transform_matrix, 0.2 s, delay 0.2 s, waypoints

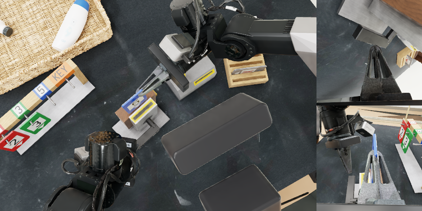R 349 27 229, -18 98 -8, 98 18 -3, 4. L 271 99 107, 30 -45 -84, 72 -48 51, 0. Camera 199 76 817, 18 -10 -98, -49 -87 0
right matrix: 0.014 0.983 -0.183 0.349 0.081 0.182 0.980 0.027 0.997 -0.028 -0.077 0.229; gripper: 0.004
left matrix: 0.628 0.719 0.298 0.271 0.757 -0.475 -0.448 0.099 -0.180 0.507 -0.843 0.107; gripper: 0.000

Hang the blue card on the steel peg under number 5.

right matrix: 0.051 0.995 -0.091 0.363 0.157 0.082 0.984 0.076 0.986 -0.064 -0.152 0.228; gripper: 0.000
left matrix: 0.708 0.590 0.389 0.266 0.706 -0.618 -0.346 0.114 0.036 0.519 -0.854 0.131; gripper: 0.053
